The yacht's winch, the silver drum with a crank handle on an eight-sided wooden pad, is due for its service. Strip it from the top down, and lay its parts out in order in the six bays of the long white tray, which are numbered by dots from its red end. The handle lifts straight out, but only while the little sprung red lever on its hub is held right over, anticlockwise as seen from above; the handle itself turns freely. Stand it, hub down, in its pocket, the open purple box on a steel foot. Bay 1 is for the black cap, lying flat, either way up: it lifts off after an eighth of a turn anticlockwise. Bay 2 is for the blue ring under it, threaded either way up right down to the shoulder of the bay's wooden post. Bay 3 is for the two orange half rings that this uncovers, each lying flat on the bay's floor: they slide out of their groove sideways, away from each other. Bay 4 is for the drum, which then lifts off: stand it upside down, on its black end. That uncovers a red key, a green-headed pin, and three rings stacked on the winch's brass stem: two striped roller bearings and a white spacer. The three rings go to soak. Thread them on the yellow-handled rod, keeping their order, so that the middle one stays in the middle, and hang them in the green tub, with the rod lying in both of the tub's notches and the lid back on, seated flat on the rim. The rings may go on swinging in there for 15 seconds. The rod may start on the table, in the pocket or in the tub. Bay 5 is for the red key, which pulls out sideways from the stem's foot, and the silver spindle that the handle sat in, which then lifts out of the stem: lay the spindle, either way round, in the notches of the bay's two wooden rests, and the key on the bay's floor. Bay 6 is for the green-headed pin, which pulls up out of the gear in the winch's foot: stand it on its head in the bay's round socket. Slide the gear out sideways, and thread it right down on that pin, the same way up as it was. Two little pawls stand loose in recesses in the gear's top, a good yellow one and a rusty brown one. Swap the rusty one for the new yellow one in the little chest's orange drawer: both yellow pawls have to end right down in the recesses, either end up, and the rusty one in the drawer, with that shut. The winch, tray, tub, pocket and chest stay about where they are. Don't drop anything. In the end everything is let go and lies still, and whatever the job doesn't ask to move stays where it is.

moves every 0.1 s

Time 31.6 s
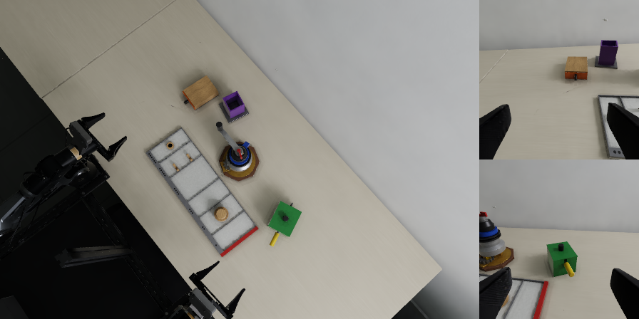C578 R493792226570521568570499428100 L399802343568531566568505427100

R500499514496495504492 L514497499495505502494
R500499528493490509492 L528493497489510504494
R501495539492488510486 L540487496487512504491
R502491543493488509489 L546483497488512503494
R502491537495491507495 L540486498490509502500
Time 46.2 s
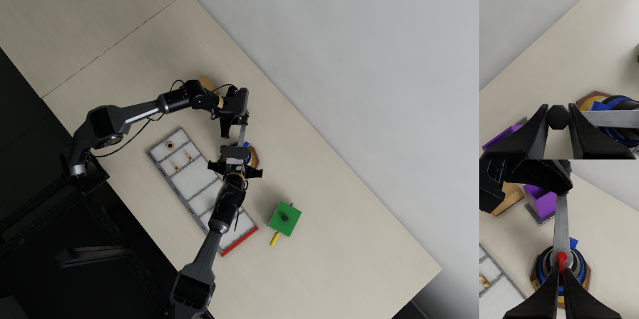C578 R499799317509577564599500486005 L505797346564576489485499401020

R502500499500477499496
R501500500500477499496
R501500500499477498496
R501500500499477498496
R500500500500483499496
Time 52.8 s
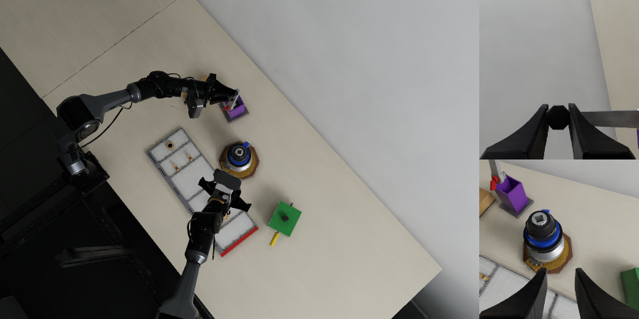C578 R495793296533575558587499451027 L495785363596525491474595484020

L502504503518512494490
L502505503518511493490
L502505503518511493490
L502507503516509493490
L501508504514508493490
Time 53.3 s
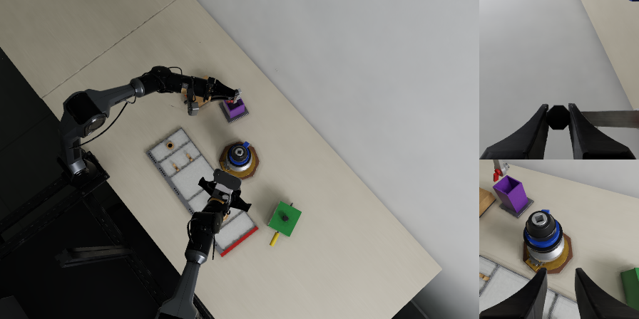C578 R495793296533575558587499451027 L496786363597519482482598508020

L501510503510505495490
L501510504506503496490
L501510504503502497490
L501511503502501498490
L501509503
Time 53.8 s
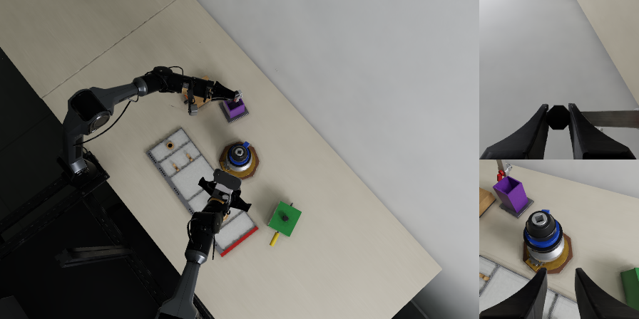C578 R495793296533575558587499451027 L496789363597516479487598515020

L501507503
L500506502
L500506502
L500506502
L500506502
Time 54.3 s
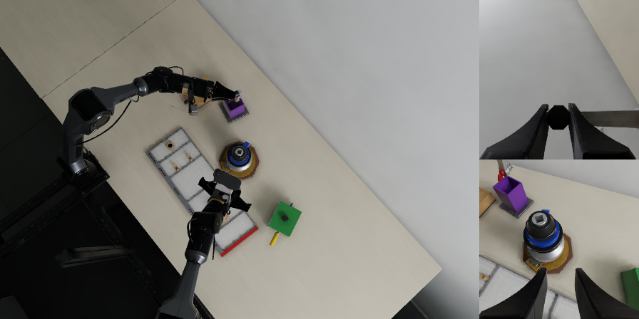C578 R495793296533575558587499451027 L496789363597516479488598516020

L500505502
L500503502
hold
hold
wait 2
L498502501500502500490
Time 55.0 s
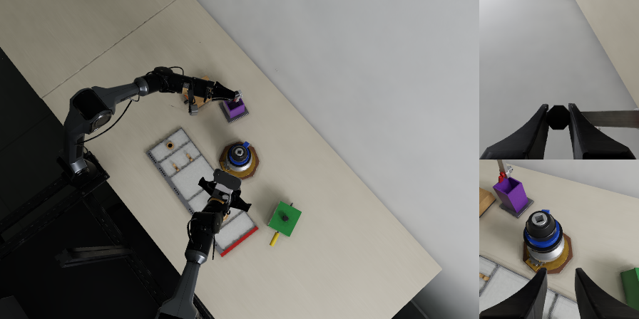C578 R495793296533575558587499451027 L496790364597516479487598516020

L496504503500503500490
L497511503
L499517501
L495514496
L491509494
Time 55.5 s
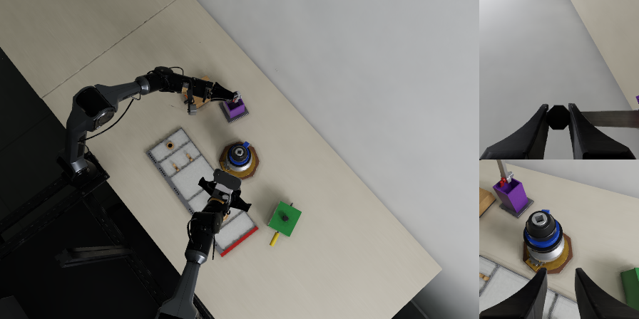C578 R495793296533575558587499451027 L494795364596516477488598516020

L491504494
L494501496
L497498498
L498499498
L498502498
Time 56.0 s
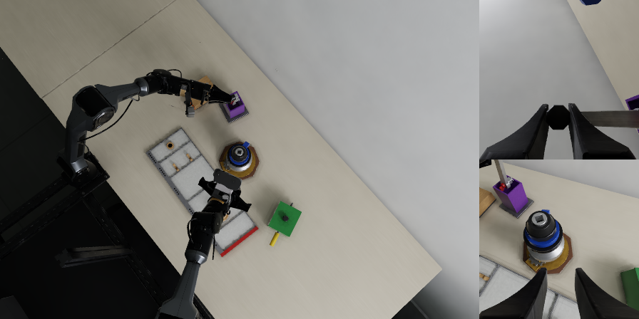C578 R495793296533575558587499451027 L493797363596516477488598516020

L498503499
L499506499
L499509499
L499510499
L499508499
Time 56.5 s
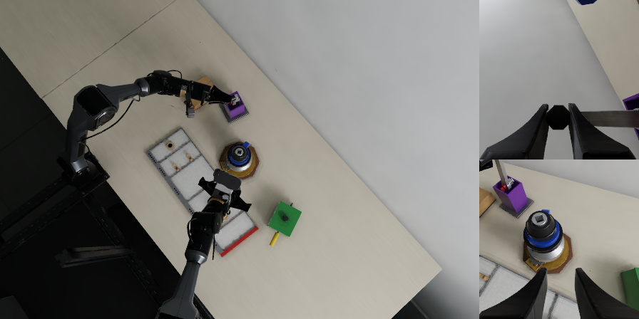C578 R495793296533575558587499451027 L493799364596515477488598517020

L499505498
L498503498
L498503498
L499503498
L499502499
L499502499
L499502499
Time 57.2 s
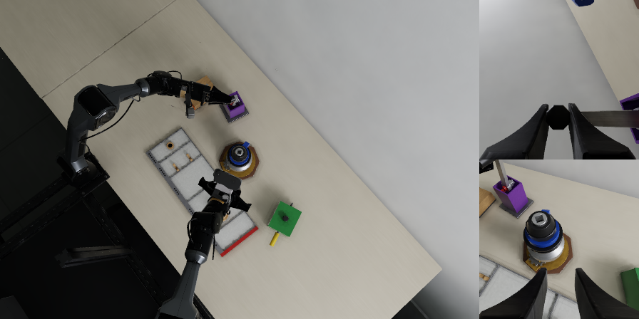C578 R495793296533575558587499451027 L493800363596516477488598516020

hold
hold
hold
L501510501
L502518502
L502517502
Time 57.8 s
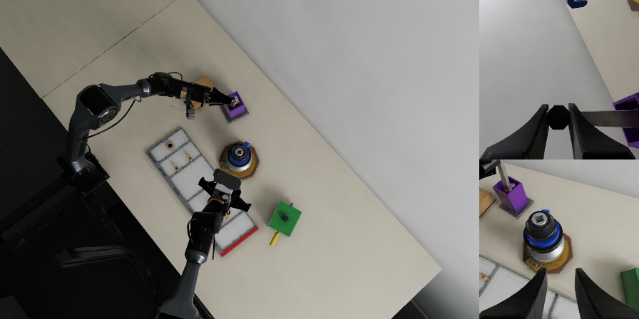C578 R495793296533575558587499451027 L493803363596516476488598516020

L502516503
L502512503
L502511503
L502508502
L502506502
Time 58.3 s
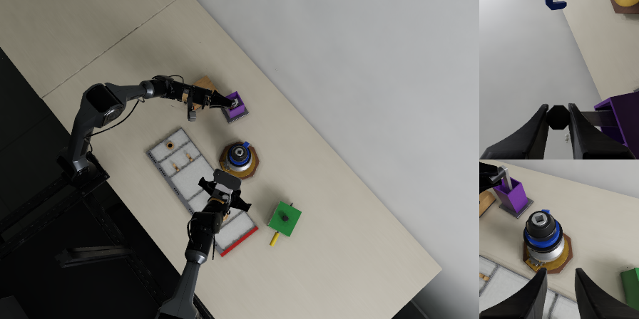C578 R495793296533575558587499451027 L493810364596517476487598515020

L502505502
L501505502
L501505502
L502503502
L502500502
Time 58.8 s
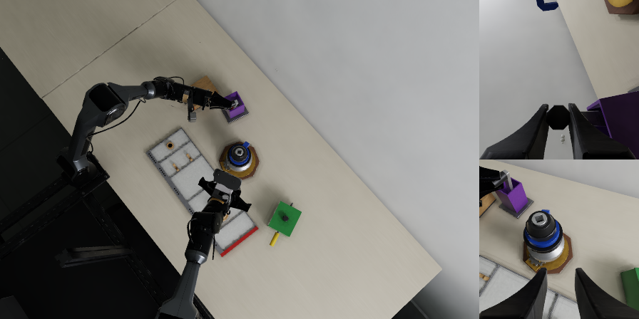C578 R495793296533575558587499451027 L493812364596516476487598515020

L502499502
L502500502
L502500502
L501500502
hold
hold
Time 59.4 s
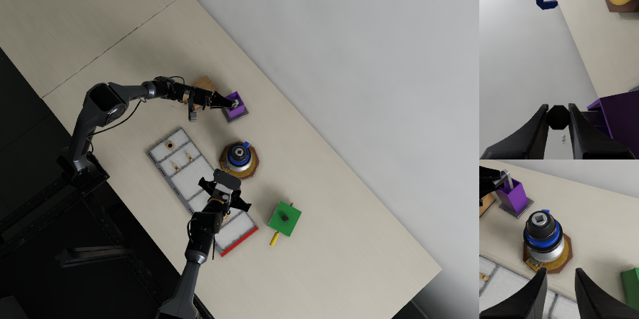C578 R495793296533575558587499451027 L493812364596516476488598516020

hold
L500499501501500500526
L500499501501500500526
L500500500500500500517
hold
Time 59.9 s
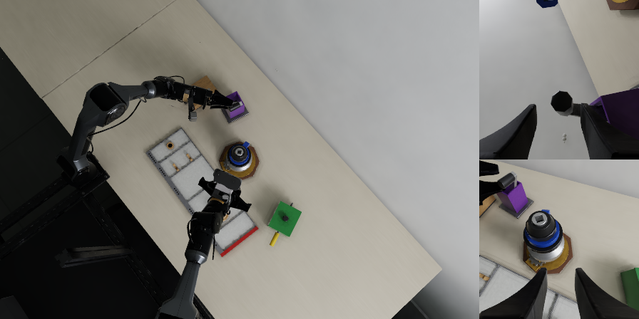C578 R495793296533575558587499451027 L493812364596515476488598516045

hold
hold
hold
R500505514500505501525 L489497501498498500500
R500510528499509501525 L478493503497497500500
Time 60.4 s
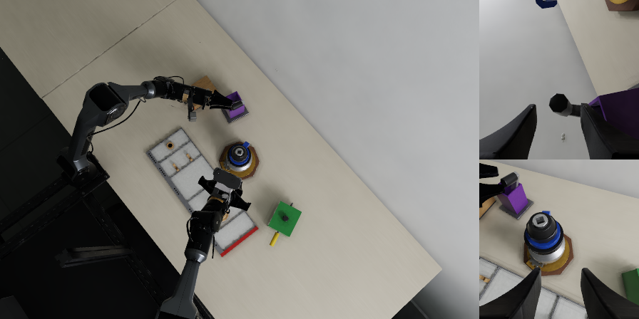C578 R495793298534574558586500449045 L492813365596516477487598515045

R500514539499512502512 L469488505496496500500
R502512526498510501500 L478487504498497500500
R503512525498511501524 L482488499495497500500
R503512530498512501524 L482491494492496501500
R503514537498514502513 L480491491489495501500
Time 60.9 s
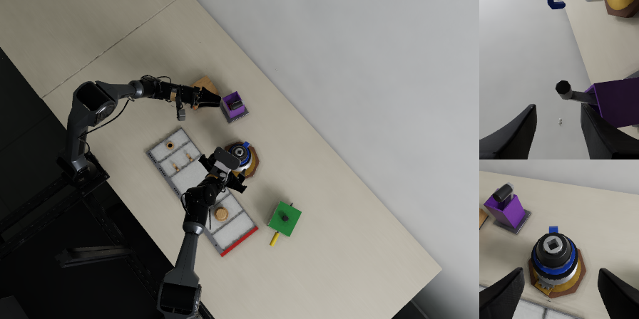C578 R495798313540575552578501438075 L482810366597516482485599508045

R502512524498510501500 L486492493491496500500
R503508510498506500500 L484490494488493501500
R503503501498504500500 L479489493484490502500
R503500499498503500500 L475489491480487503500
R503501499 L473490492479485503500
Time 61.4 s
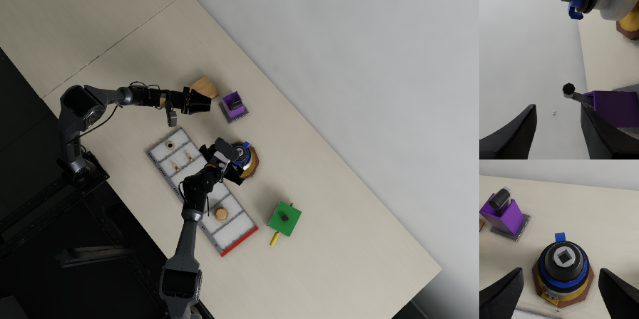C578 R495800317543576549575501433076 L474806362598515491483598486045

R503502499 L473492493479485504500
R502502499 L473493493479485504500
R501501499 L473494492479485505500
L473494492479485505500
L472494492479484504500
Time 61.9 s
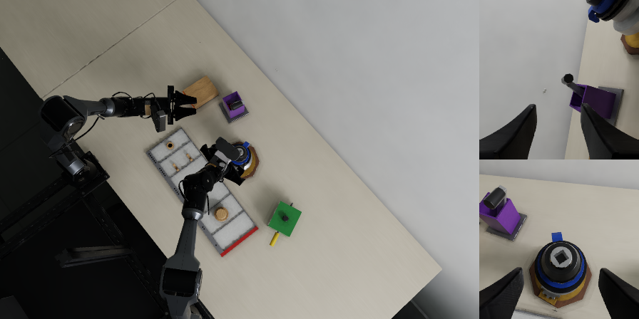C578 R496801317544577547574499432076 L463802360598520508485589457045

L473495490479485504500
L473495489479485504500
L473496489480484504500
R500501500 L473496489480483504500
L473497489480482503500
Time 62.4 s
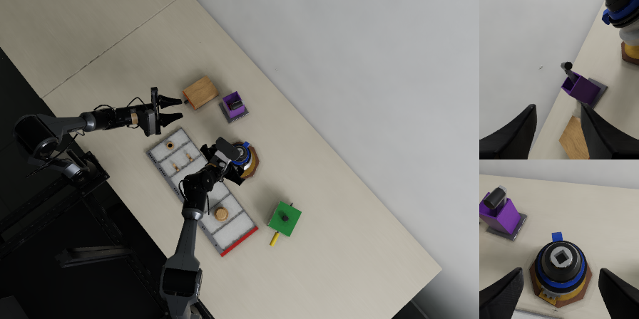C578 R496801317544577547573500432076 L452798356593528524495574433045

L472497489480482503500
L472497489481481502500
L471498490481481502500
L471498490481481502500
L470498490480482503500
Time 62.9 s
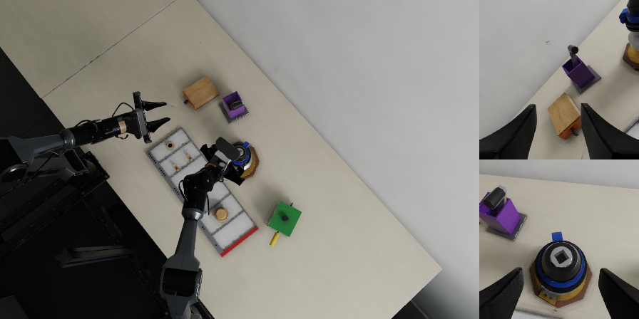C578 R496801317544577547573500432076 L440795353584537540514557419045

L470499489479484503500
L470499488477485503500
L471497488477486503500
L472495489477487503500
L473494488477489502500
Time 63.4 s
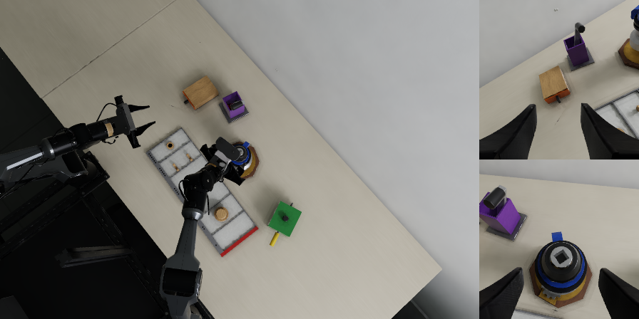C578 R496801317544577547573500432076 L428793349573553544531531410045

L475495488478492502500
L478495488481494501500
L482495489485496501500
L489496492490498501500
L491497493493498501500
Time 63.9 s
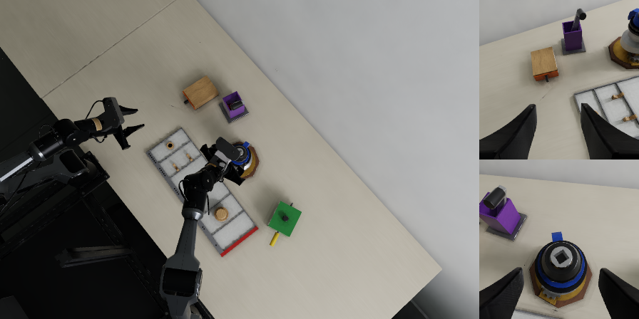C578 R496801317544577547573500432076 L421792346568563537540511409045

L491497494494498500500
L491496494493498500500
L491496495493498500500
L492496494494499500500
L491496494494499500500
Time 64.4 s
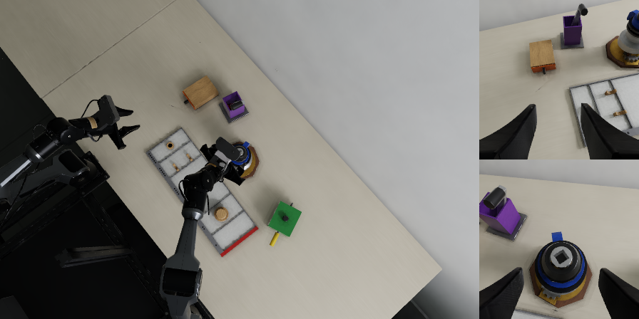C578 R496801317544577547573500432076 L417791344567566534544502410045

L493497494496499500500
L497497495
L499498496
L499498497
L499498497
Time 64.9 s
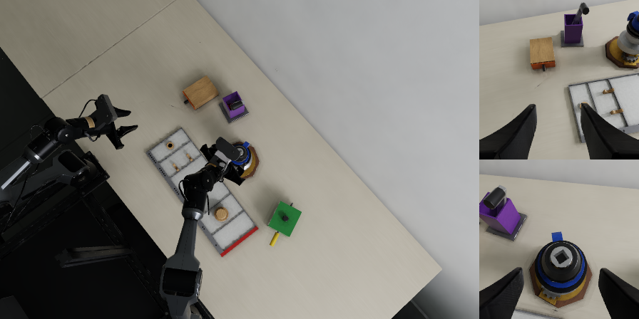C578 R496801317544577547573500432076 L416790344567567533545499411045

L499498497
L500499498
hold
hold
hold
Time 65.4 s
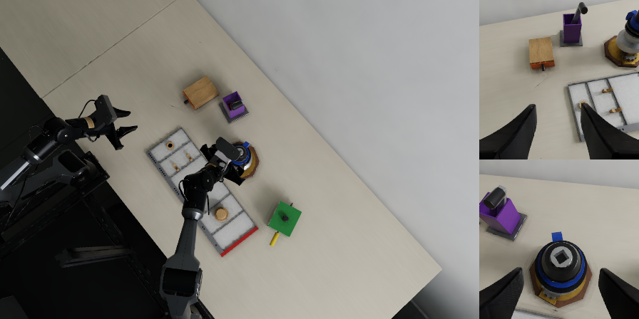C578 R496801317544577547573500432076 L416790343567567533545500410045

hold
R504507504
R507512508
R508515510
R508508507
R509502507
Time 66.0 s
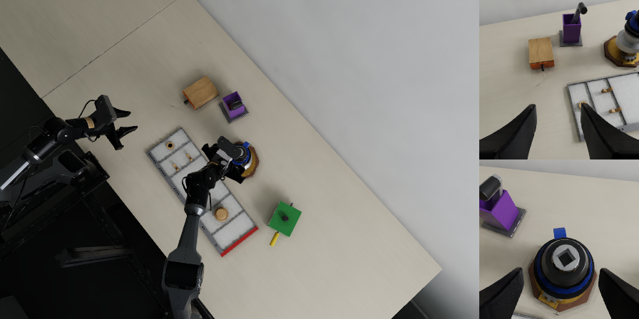C578 R496807319542578546574499433076 L416790343567567533544500410045

R509500507
R510500508
R510501507
R510501506
R509501506
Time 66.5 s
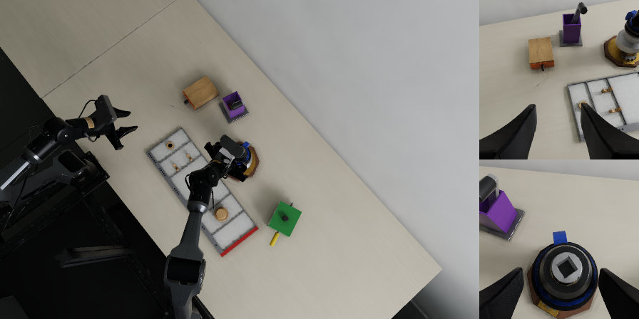C578 R498810321542578546574500432076 L416790343567567533544500410045

R509500506
R507497505
R506495504
R506494503
R506494502
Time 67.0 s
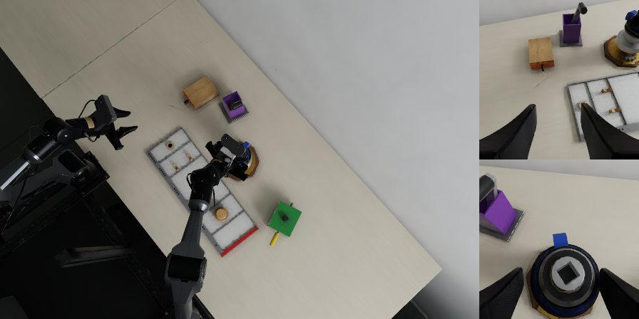C578 R499811322542578546574500432076 L416790343567567533544500410045

R506494502
R505494502
R504495502
R503497501
R502499500
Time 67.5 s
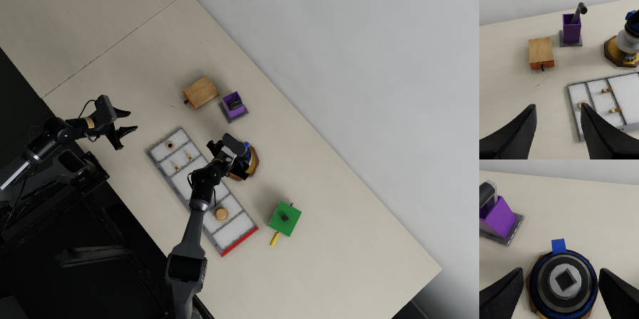C578 R500810323543577547574500432076 L416790343567567533544500410045

hold
hold
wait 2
R499500500500499500494
R499500500500499500494
R499500500500500500489
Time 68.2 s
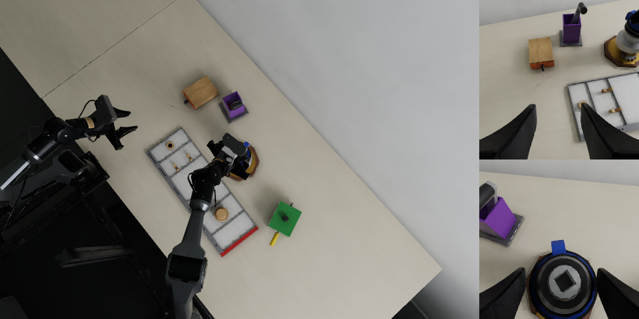C578 R500809323543577547574500432069 L416790343567567533544500410045

R500500499500500500489
R500500499500500500489
R500501499500500500489
R499500500500500500489
R498500500500500500489
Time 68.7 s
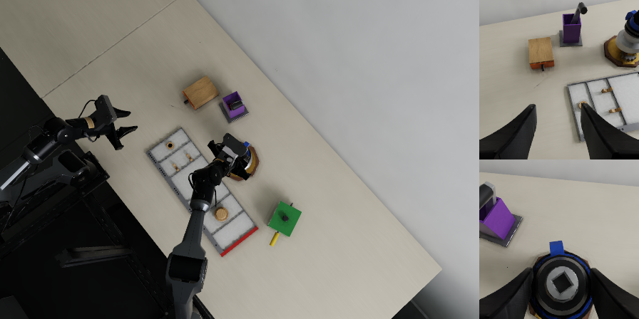C578 R501809323543577547574500432055 L416790343567567533544500410045

R498500500500499500494
R498500500500500500494
R499500500500500500494
R499500499500500500505
hold
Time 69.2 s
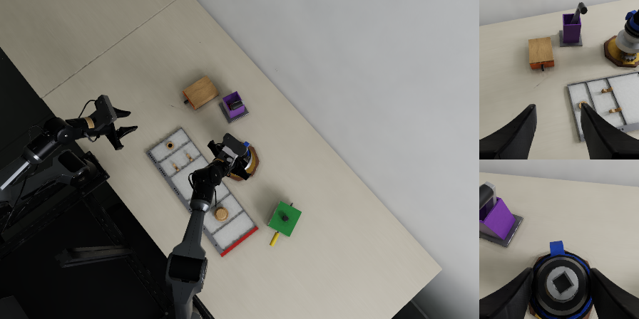C578 R501809323544577547574500432055 L416790343567567533544500410045

hold
R500501499499494500500
R499501500498487500500
R497501501497481500500
R497501500497478501500
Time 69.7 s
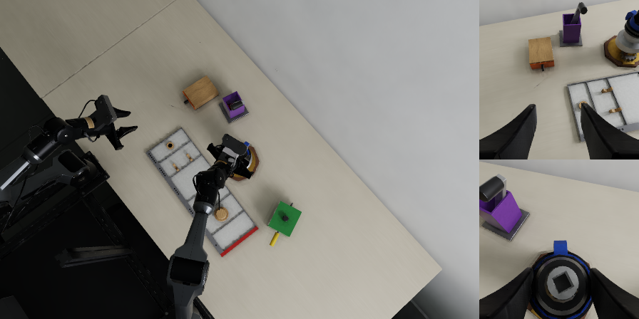C578 R500809323537577551583498444055 L416790343567567533544500410045

R497501500498477500500
R497501500498477500500
R497501499499478499500
R498501499499479499500
R497502499499479499500
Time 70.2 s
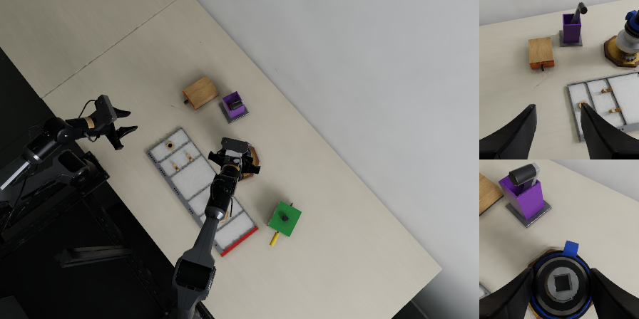C578 R500809323520578559596497472055 L416790343567567533544500410045

R497502499498478499500
R497501498498478499500
R497501498498478499500
R497501498498479500500
R496501498499481500500
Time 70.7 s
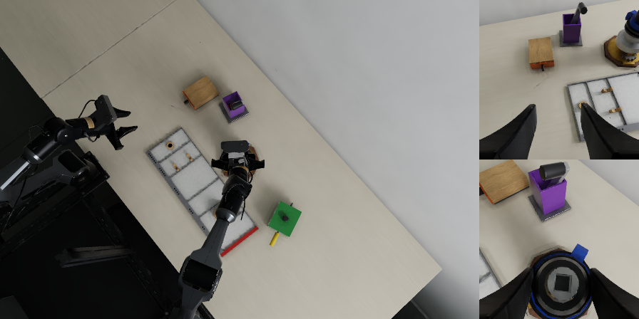C578 R499809323504578563600495500055 L416790343567567533544500410045

R497500498500484501500
R497499498500488503500
R498493498500492504500
R498486499501493503500
R498472499501494501500
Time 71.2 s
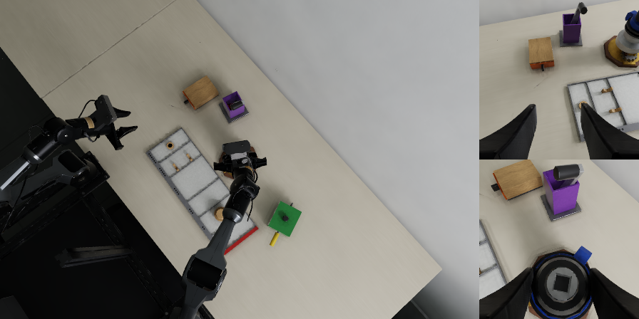C578 R499809322495578563600499510055 L416790343567567533544500410045

R499459498502495501500
R499461499502496500500
R500468499503498499500
R499481500
R499492500
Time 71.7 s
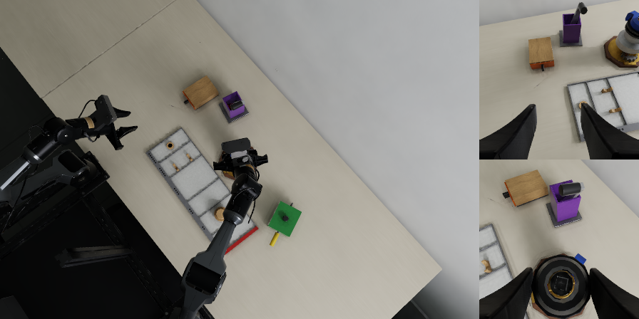C578 R499800322493577563599498514056 L416790343567567533544500410045

R499495501
R499494501
R499495501
R500495501
R500497501
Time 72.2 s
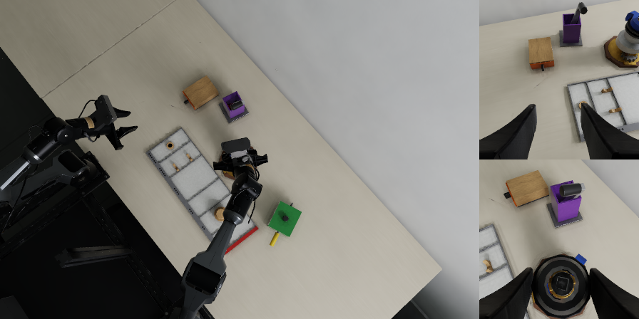C578 R499799322492577563599499514056 L416790343567567533544500410045

R500497500
hold
hold
hold
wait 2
R496497486499501501500
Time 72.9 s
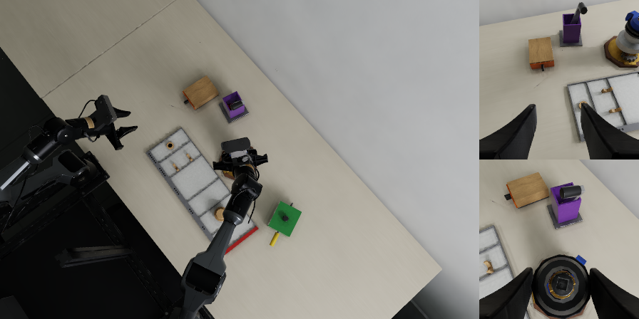C578 R498798321492577564599499514056 L416790343567567533544500410045

R491494472497502501500
R490494467497503501500
R491500463497507499500
R494507460497510496500
R498508471498509495500
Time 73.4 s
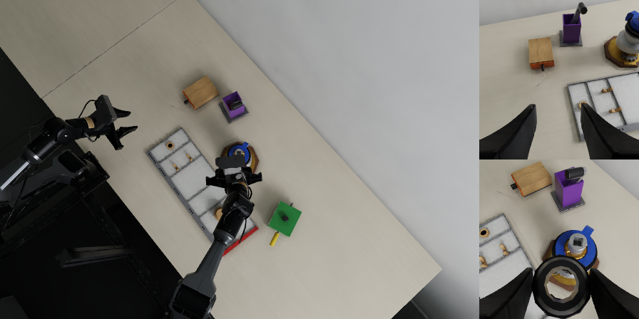C578 R494796307496579561600500506056 L416790343567567533544500410045

R501514474499509494500
R500519472499509493500
R500523468498510492500
R501526468499510491500
R503528469500509491500
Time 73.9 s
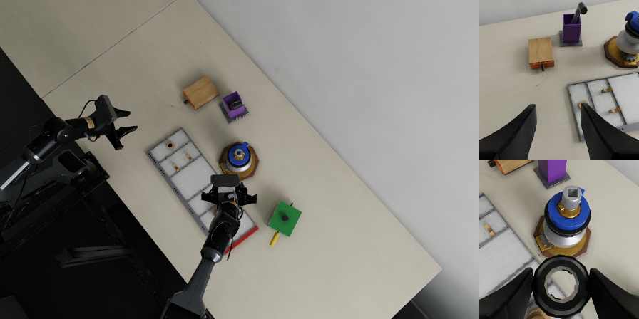C578 R494803293511581558599492492056 L416790343567567533544500410045

R504530470501508490500
R503521480501505492500
R502521481503503493500
R501523478505502493500
R501526474506502493500
